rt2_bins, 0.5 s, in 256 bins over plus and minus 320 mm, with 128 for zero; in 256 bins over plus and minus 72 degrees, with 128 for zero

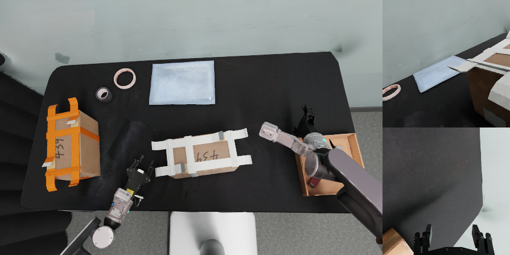R 541 -301 111, 73 -8 -68, 65 -21 73, 64. L 399 229 61, 91 -35 -22, -40 -89 -23, 35. Camera 288 -4 863, 28 9 -96, 2 -100 -8

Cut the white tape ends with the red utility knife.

0 101 107 116 105 177 164 54 101 102 122 107 143 121 255
